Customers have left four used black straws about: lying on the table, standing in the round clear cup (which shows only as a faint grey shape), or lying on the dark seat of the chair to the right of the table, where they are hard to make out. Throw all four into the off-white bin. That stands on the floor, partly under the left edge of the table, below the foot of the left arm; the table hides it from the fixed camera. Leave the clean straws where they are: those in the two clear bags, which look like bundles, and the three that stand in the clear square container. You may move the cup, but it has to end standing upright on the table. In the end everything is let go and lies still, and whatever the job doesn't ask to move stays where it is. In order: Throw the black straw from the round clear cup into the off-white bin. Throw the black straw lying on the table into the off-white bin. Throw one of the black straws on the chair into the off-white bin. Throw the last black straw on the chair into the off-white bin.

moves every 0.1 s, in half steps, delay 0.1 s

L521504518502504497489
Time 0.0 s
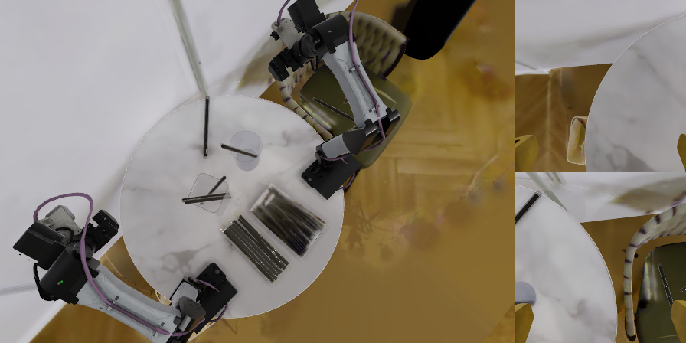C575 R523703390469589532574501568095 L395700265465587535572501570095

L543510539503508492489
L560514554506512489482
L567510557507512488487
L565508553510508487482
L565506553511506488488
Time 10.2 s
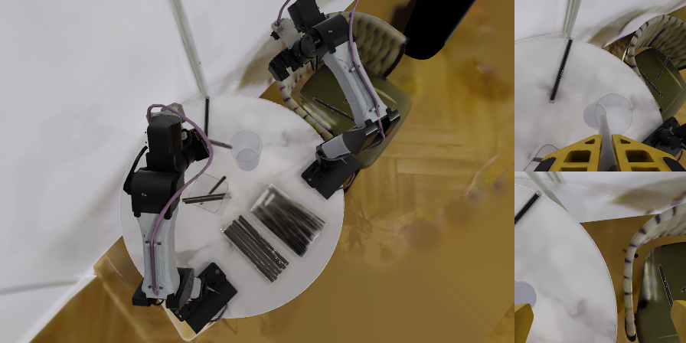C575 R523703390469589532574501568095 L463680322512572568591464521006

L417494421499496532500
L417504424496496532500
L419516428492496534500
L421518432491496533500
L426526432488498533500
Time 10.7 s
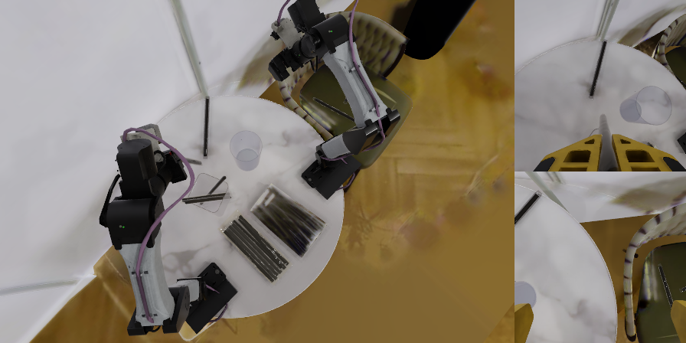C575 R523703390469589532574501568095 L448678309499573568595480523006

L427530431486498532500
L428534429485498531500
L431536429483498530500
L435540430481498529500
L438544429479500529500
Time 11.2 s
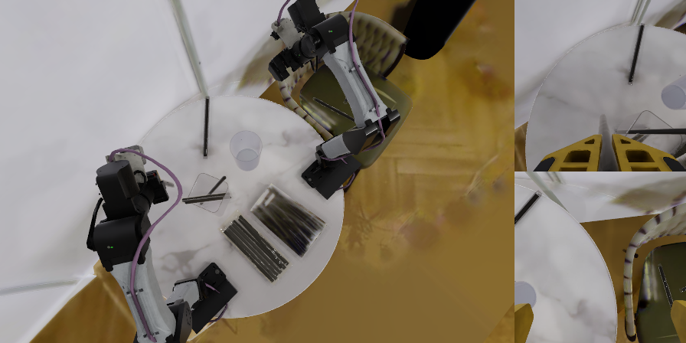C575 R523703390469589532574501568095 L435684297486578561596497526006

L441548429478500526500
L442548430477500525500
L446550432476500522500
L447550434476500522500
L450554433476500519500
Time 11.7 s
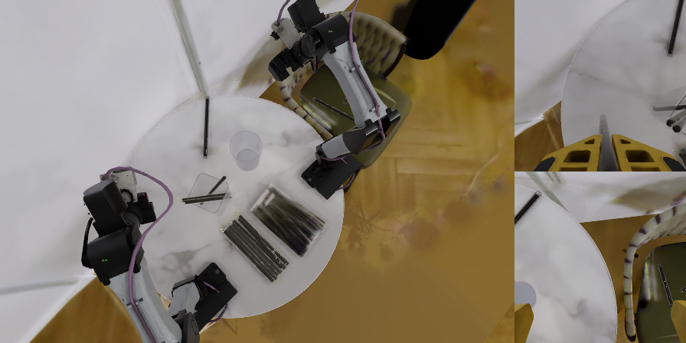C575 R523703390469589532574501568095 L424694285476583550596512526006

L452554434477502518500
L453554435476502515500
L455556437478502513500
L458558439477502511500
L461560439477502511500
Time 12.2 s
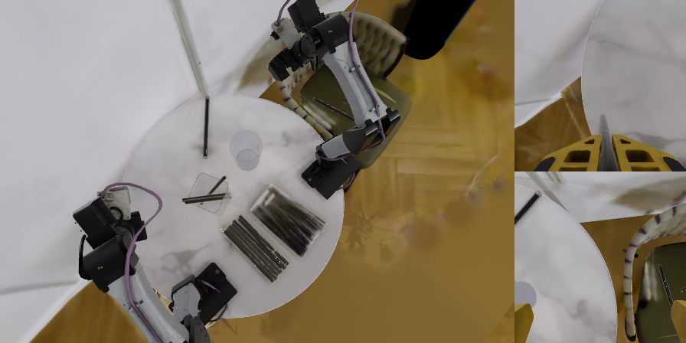C575 R523703390469589532574501568095 L416706272471589536595522524006

L461560439480502507500
L462562437481502506500
L464564438481500506500
L476548455485504504500
L478550456486504502500
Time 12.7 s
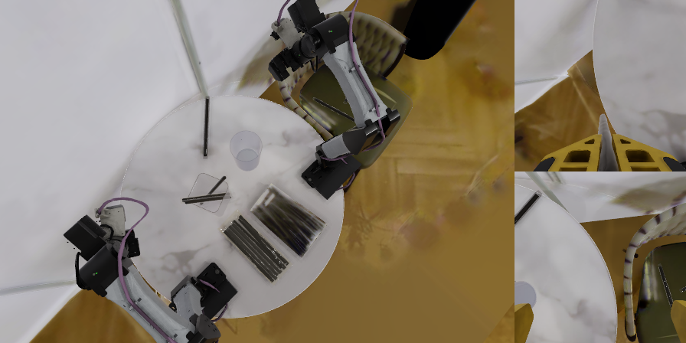C575 R523703390469589532574501568095 L408718261470592523594525523006

L476554452487502500500
L474568441487500498500
L483554453488502499500
L484552458492502497500
L485556459494502495500
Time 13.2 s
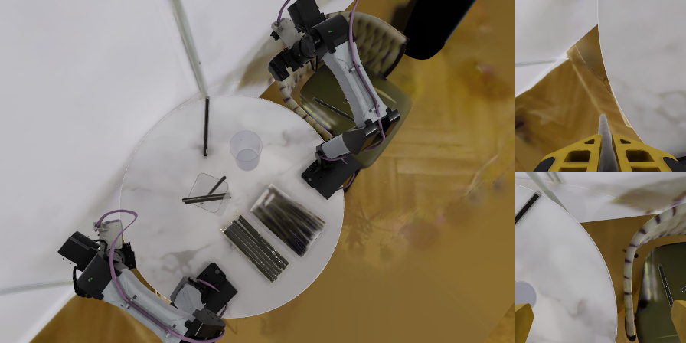C575 R523703390469589532574501568095 L403729251472595514594525522006

L482570450493500492500
L490558460495502494500
L489560464496504492500
L486566465498502489500
L486580455498500486500
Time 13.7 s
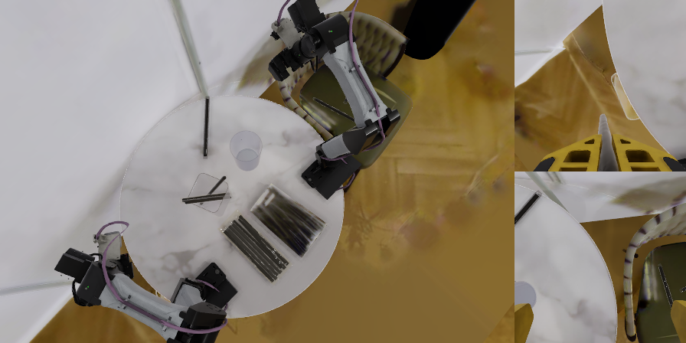C575 R523703390469589532574501568095 L399739242475596509595523522006

L493566465500502487500
L494564468503502490500
L493568470504502491500
L491582461505500486500
L499568472504502488500
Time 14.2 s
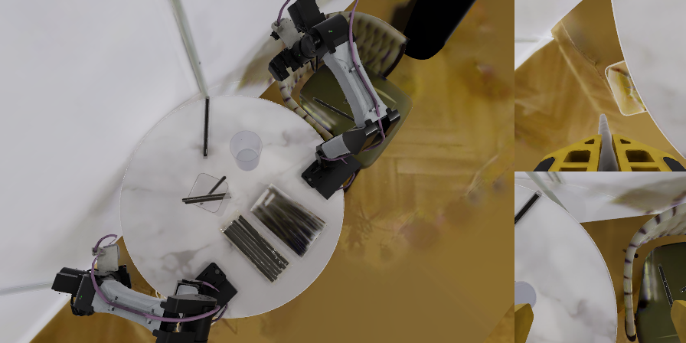C575 R523703390469589532574501568095 L396752234482598508596515525006

L497566473507502490500
L497568473509502492500
L500582463510498487500
L505568474508500489500
L505568476510500493500
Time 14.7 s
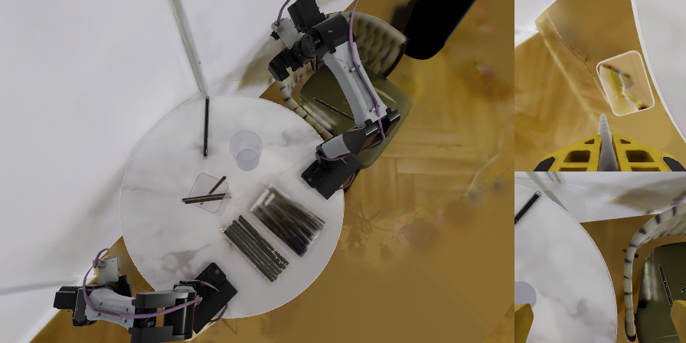C575 R523703390469589532574501568095 L394766226490599510596507528006

L505570476512500494500
L510584470513498490500
L513570480512500491500
L513568482512500494500
L513570482512500497500
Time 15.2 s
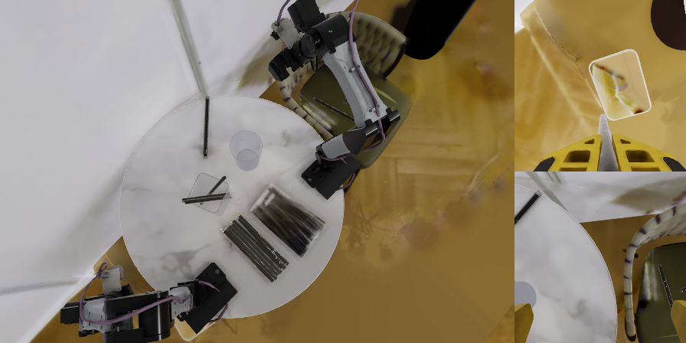C575 R523703390469589532574501568095 L392780220494599514595502530006

L518584476513498492500
L522568484510498493500
L520566487511500496500
L521570488510500497500
L527586483511498496500
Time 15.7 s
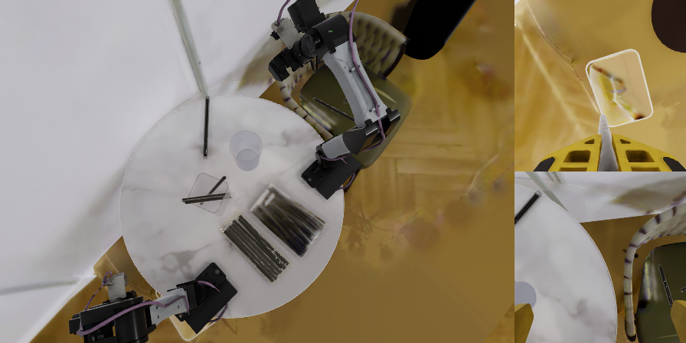C575 R523703390469589532574501568095 L392793214495598517595499532006

L530570490509498494500
L528566493507498498500
L525568493507498500500
L534582491507498498500
L536566495508498496500
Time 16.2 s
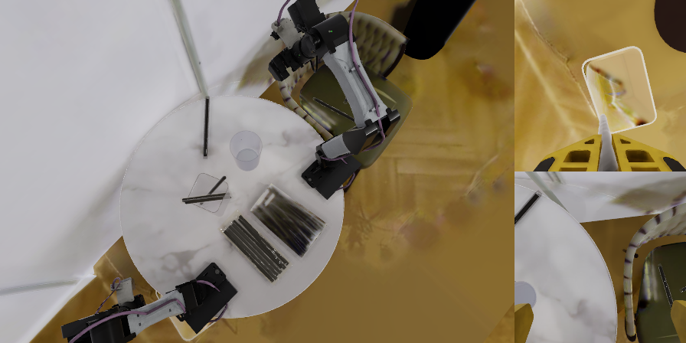C575 R523703390469589532574501568095 L395808210496598519594497534006

L534564498504498498500
L531566498
L540580497
L540564500505496496500
L537562497503496500500
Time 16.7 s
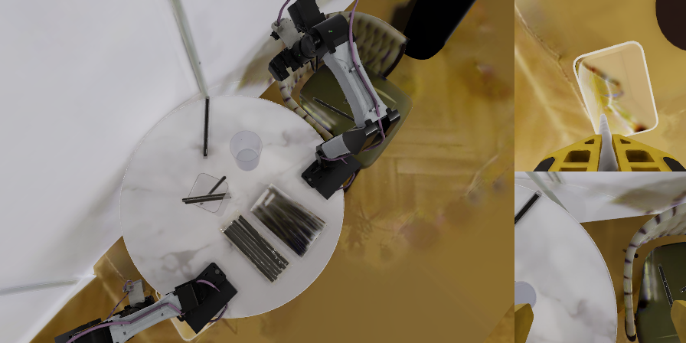C575 R523703390469589532574501568095 L399823207497598520593496535006

L531562495499496502500
L527548500
L533548502501496498500
L528542499
L534548498500494497500
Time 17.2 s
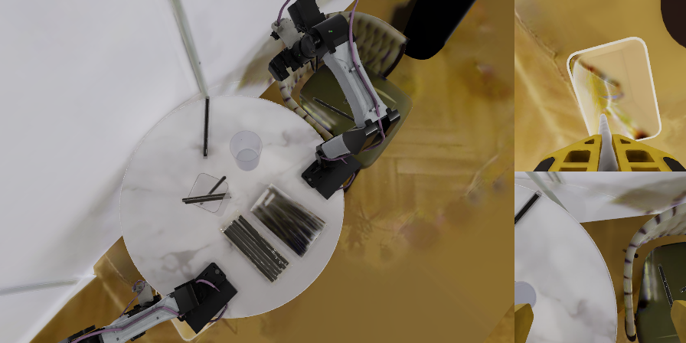C575 R523703390469589532574501568095 L402834206494598519593498537006

L536532505501496496500
L535526506
L531522505500496497500
L535524506501496496500
L538522509500496493500
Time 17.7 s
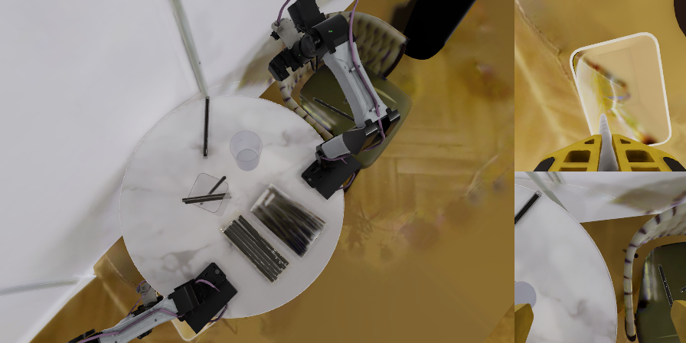C575 R523703390469589532574501568095 L402841204490598517592502539006

L538518509502496491500
L537516507502496491500
L537516507502496491500
L541516508502496491500
L539512511504496491500
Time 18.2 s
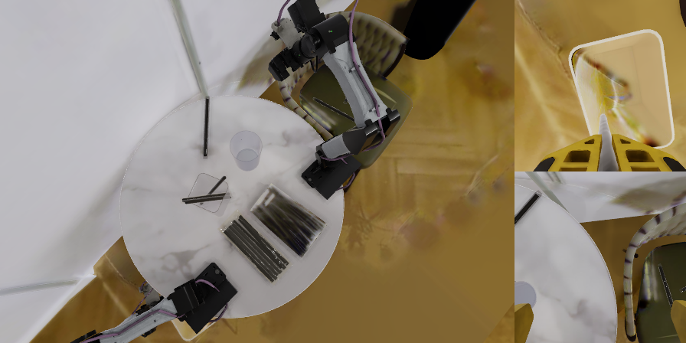C575 R523703390469589532574501568095 L403845204489598516592504540006

L537506510504496491500
L534502511504498491500
L533500512504498491500
L534500515506498489500
L535500516506498489500
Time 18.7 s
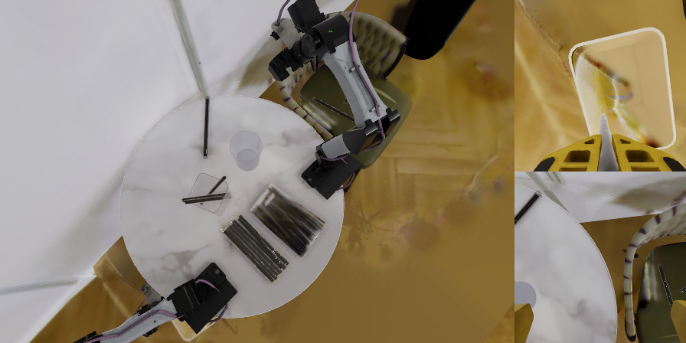C575 R523703390469589532574501568095 L404846203488598515591505541006

L535500516506498489500
L532500514506498489500
L523500509503498492500
L509500504
hold
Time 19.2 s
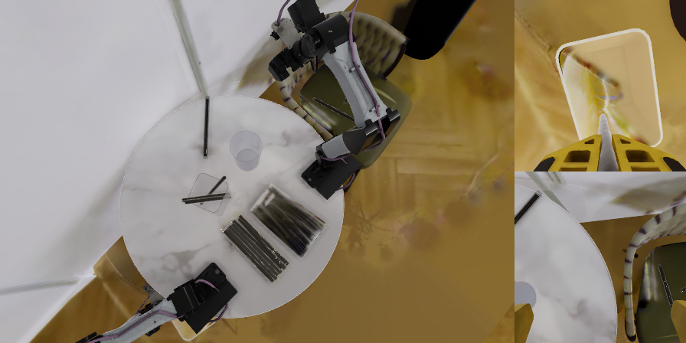C575 R523703390469589532574501568095 L408846205492598517591500541006

hold
hold
L500500500500500500540
L500500500500500500540
L500500500500500500529
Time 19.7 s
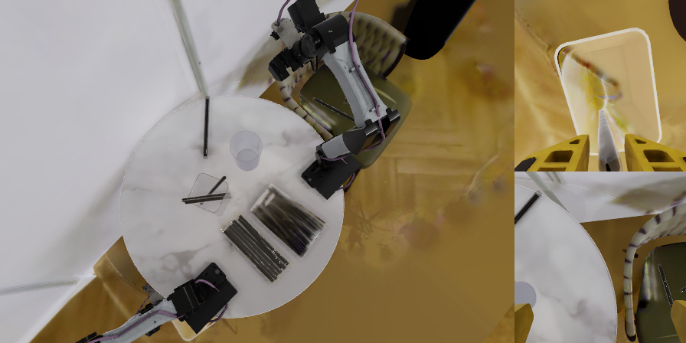C575 R523703390469589532574501568095 L408846205492598517591500541034

L500500500500500500508
hold
hold
hold
hold
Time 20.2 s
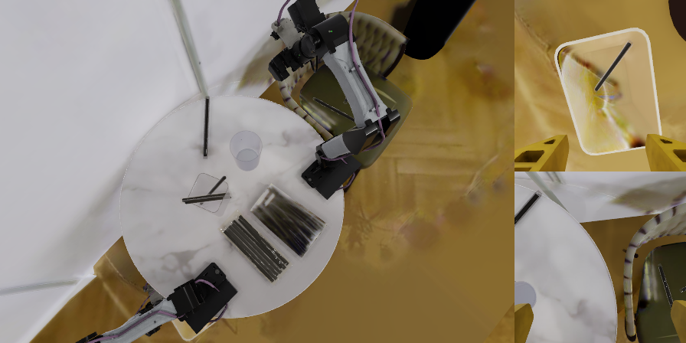C575 R523703390469589532574501568095 L408846205492598517591500541052

hold
hold
hold
hold
L474462515504508498500
L449424532508514496500
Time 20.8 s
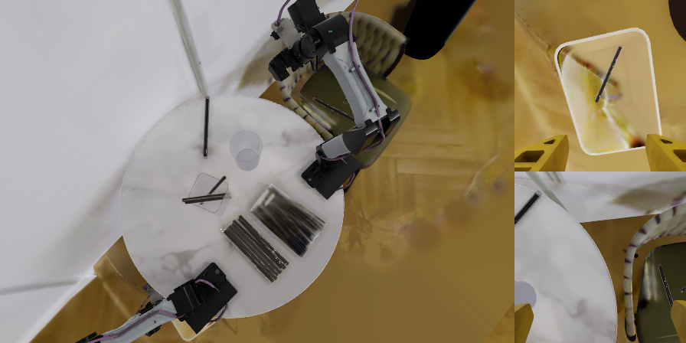C575 R523703390469589532574501568095 L408846205493598517591499541052

L422388542510518500500
L402374542509518504500
L413374550513512502500
L434378558515510496500
L442376564515508494500
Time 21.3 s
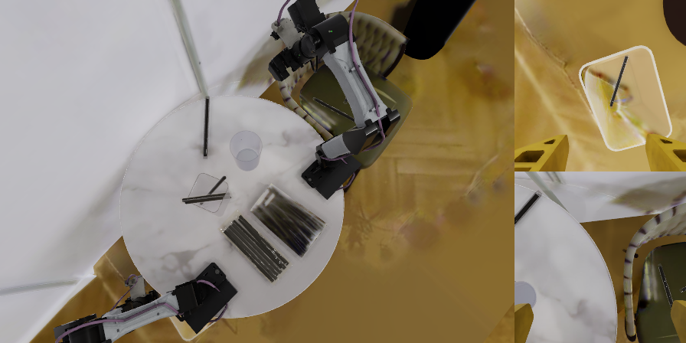C575 R523703390469589532574501568095 L394826212494598520596500529052

L441370566512506497500
L445366571512504497500
L452364574511504498500
L462364579510502497500
L470362585510502497500
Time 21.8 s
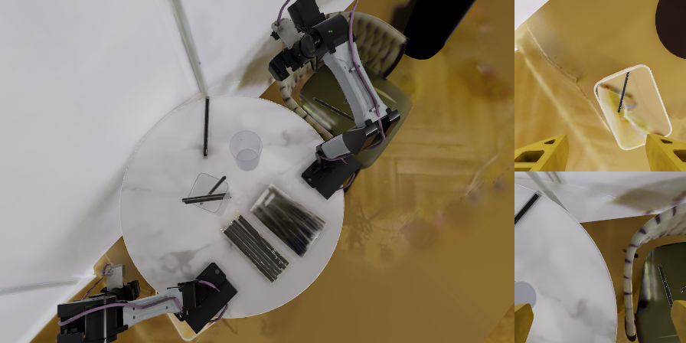C575 R523703390469589532574501568095 L383805222496597523597499523052

L481362590510500497500
L487362595510500497500
L501366600508498496500
L507368605507498498500
L522376608507498498500
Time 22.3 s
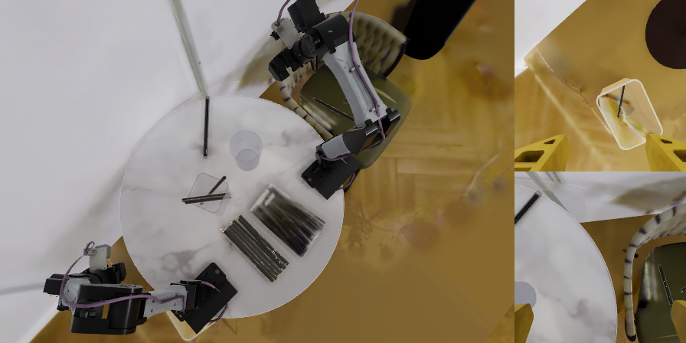C575 R523703390469589532574501568095 L379780241498597525598497517052

L529382609506498499500
L531400595506496499500
L529414581506496502500
L528426573505494504500
L526430572506496505500
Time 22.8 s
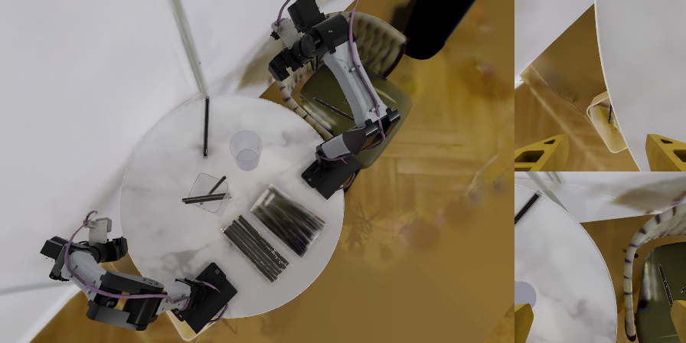C575 R523703390469589532574501568095 L386764260503597525599494514052

L526430576507496508500
L524430575506496509500
L526432576507496510500
L527434577507498510500
L528436576507496510500
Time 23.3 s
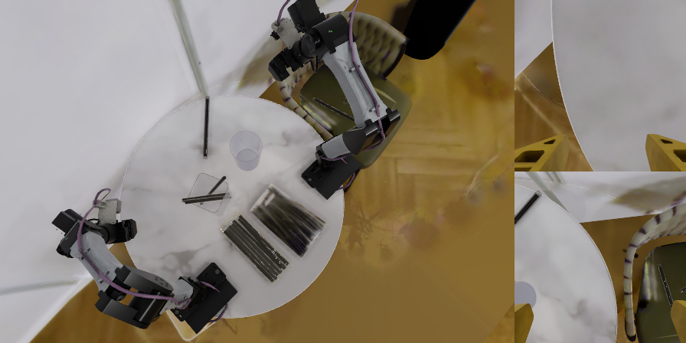C575 R523703390469589532574501568095 L395758273506597524599491512052

L530438577509496512500
L529440579509496512500
L531442580510496510500
L529442581510496510500
L531448583510496510500
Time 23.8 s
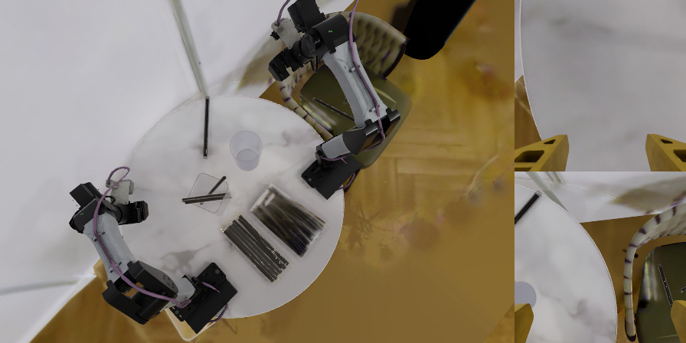C575 R523703390469589532574501568095 L405752287506597523599492509052

L533456584510496507500
L533466584508496506500
L533468584508494506500
L533468587508494506500
L535466588510494507500
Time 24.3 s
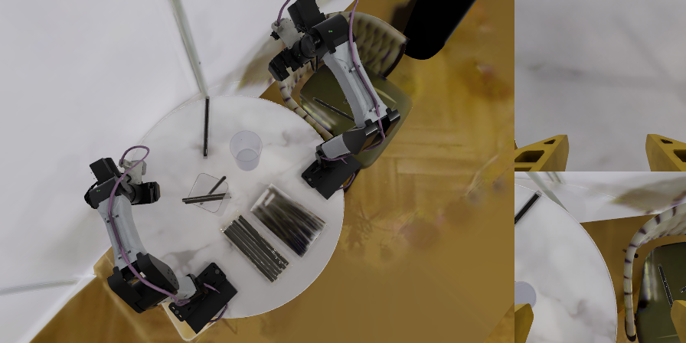C575 R523703390469589532574501568095 L414748301506597523599492508052

L533468589510496507500
L536470586511496506500
L537470587511496506500
L537472587511496506500
L539470589512498507500
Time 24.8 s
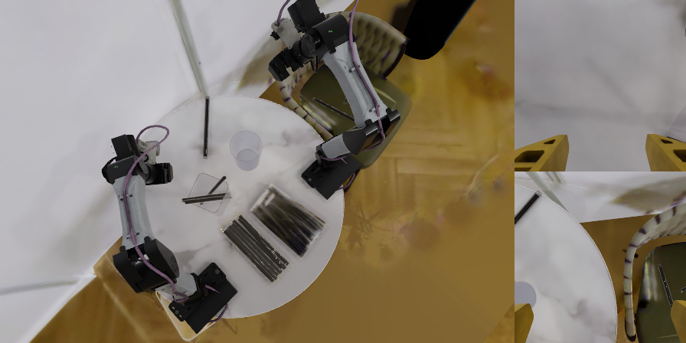C575 R523703390469589532574501568095 L423747316505597524600493507052

L542472588512498507500
L543472587512498507500
L543472587515498506500
L543474587515500506500
L544474585515500506500
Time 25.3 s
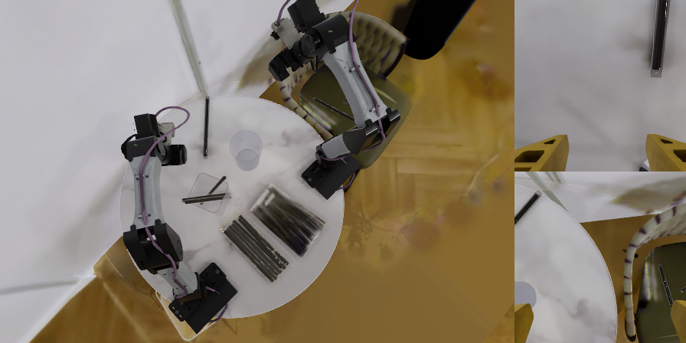C575 R523703390469589532574501568095 L434746330505597526600494504052

L546474589517500507500
L547476587518500506500
L549476586518502506500
L531476563516500505500
L526474559516500505500
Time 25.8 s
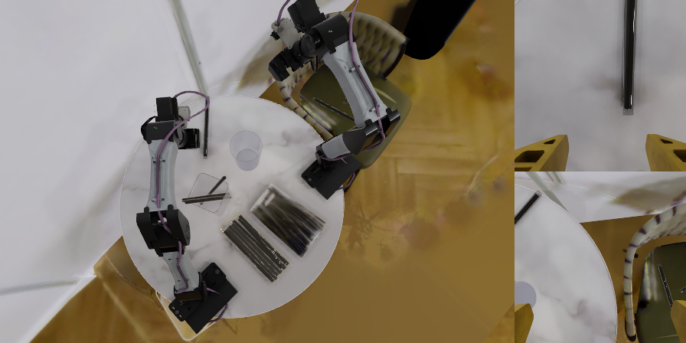C575 R523703390469589532574501568095 L443746343504596529600496502052

L524474555518500506500
L527472565520500507500
L524474552518500506500
L522474548516500505500
L515474544516500505500
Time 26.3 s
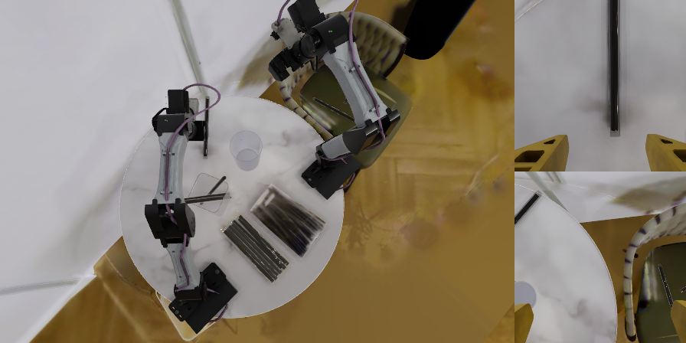C575 R523703390469589532574501568095 L449747351503595533600497500052

L514472545516500505500
L515474541516500505500
L514474538516500505500
L515474536516500505500
L513472540518500503500
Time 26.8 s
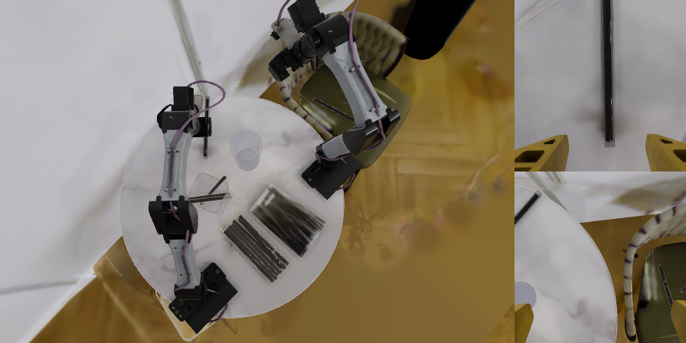C575 R523703390469589532574501568095 L452747355502594534600498499052

L513472542518500503500
L510472537518500503500
L506474532515500504500
L505474526515500504500
L503472527515500504500
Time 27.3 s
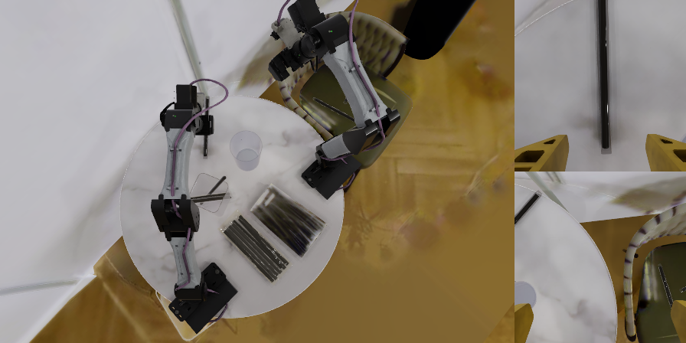C575 R523703390469589532574501568095 L453747357502593536600499499052

L504474525513500502500
L504474525513500502500
L505476524513500502500
L503484517509500502500
L500492510507500500500
L498494506
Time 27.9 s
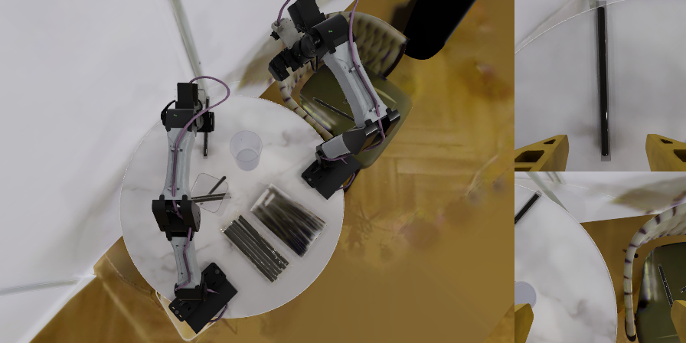C575 R523703390469589532574501568095 L454744359501592540600500498052

L498496503
hold
L499500494
L498500493
L499498494
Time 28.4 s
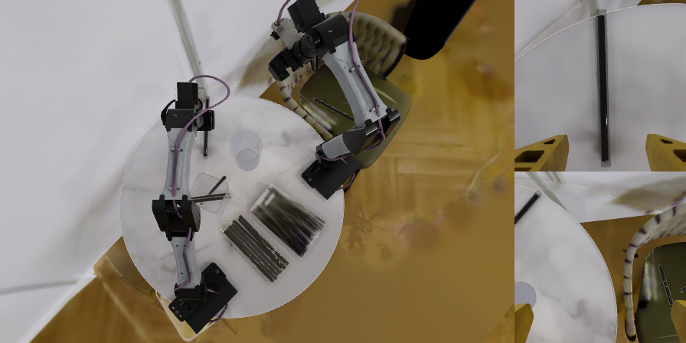C575 R523703390469589532574501568095 L454744361501591542600500498052

L498494496
L498492499
L498492499
L498492499
L499512482493500500500
L498532466487500500500
L497548453483500500500
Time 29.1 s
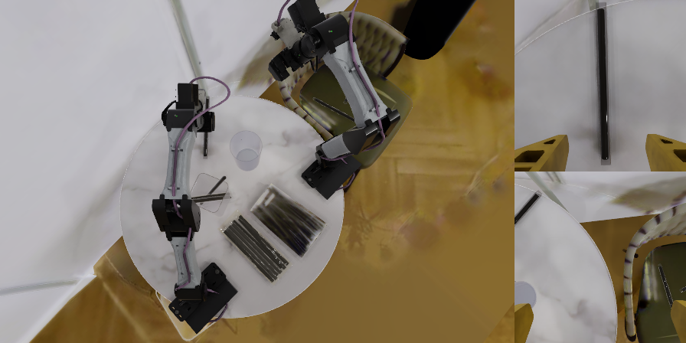C575 R523703390469589532574501568095 L454747359501592539600500499052

L496550455483500500500
L497548463487500500500
L498546469490502500500
L497550473493502500500
L497552480494502501500
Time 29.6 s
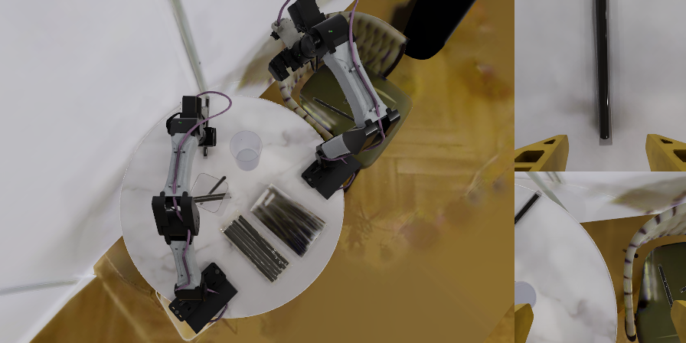C575 R523703390469589532574501568095 L454760348501597525600500499052

L496556492
L496558502
L497556508
L497552510
L496544512503500500494
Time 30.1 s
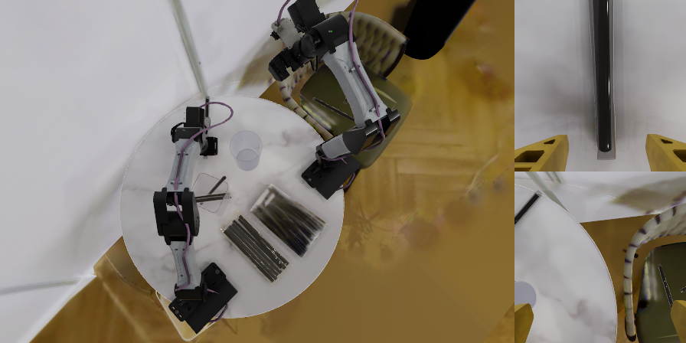C575 R523703390469589532574501568095 L454772345501597522600500499052

L497540510502500501494
L495536506500500500489
L496540499496502499492
L496538495493502500477
L496534495493502500481
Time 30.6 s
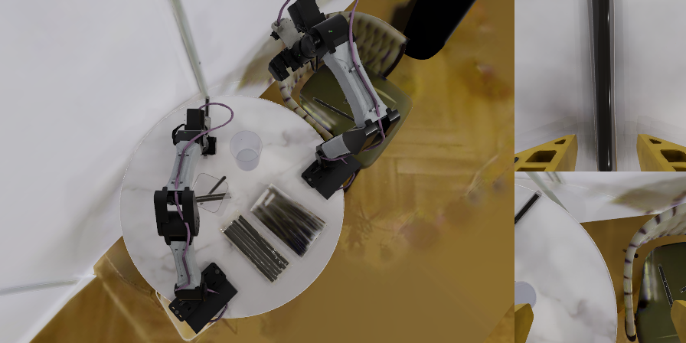C575 R523703390469589532574501568095 L454774347501596527600500499035

L496536492493500500490
L496536492492500501500
L497536490490500500500
L496530492492502501500
L496518495494500501487
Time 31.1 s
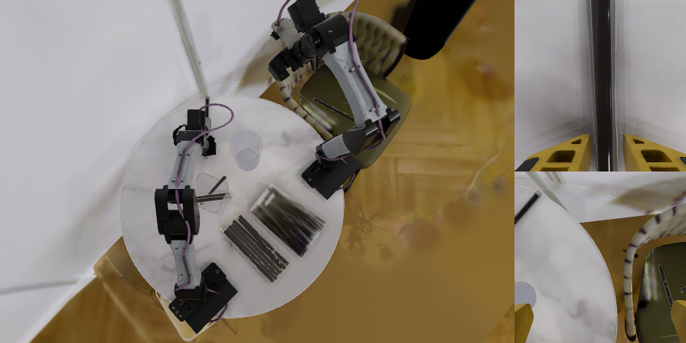C575 R523703390469589532574501568095 L454777346501597525600500499021

L497502498497500500487
L498500499500500500494
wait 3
L498480499
L498460499
L498432499
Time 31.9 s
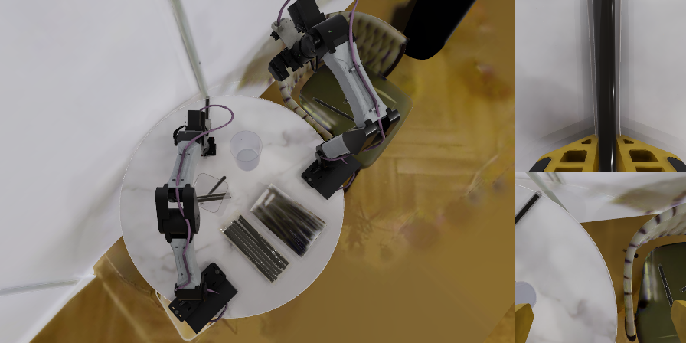C575 R523703390469589532574501568095 L453778346501597524600500499010

L500406500
L502414504
L502432501
L501450498
L502454501
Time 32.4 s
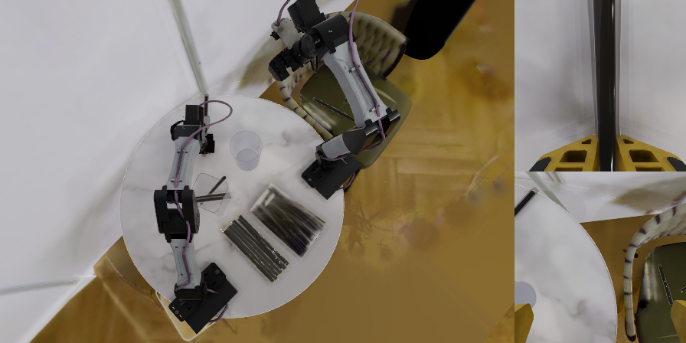C575 R523703390469589532574501568095 L453772346501598520600500499010

L502454507507502500500
L503452510510500500500
L502456511510500500500
L501464508508500499500
L502482507
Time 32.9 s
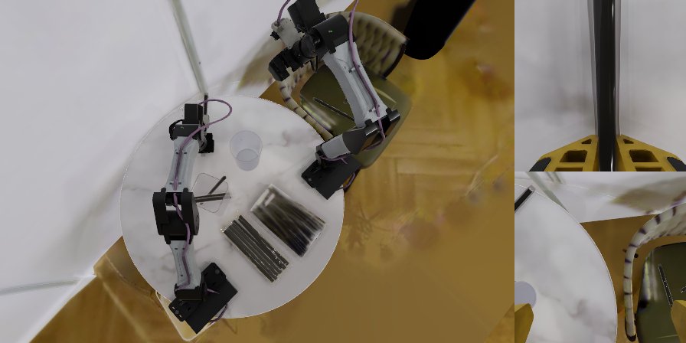C575 R523703390469589532574501568095 L453767346501598522600500498010

hold
L502510497
L502510497
L502510497
L501510498
L501510498
L501510498
L500510497
L500510497
L500510497
R516520512498506499495 L476504482494492495495
R534538525497514498495 L453500465491486488495
R547554535495518496494 L434496448489480484495
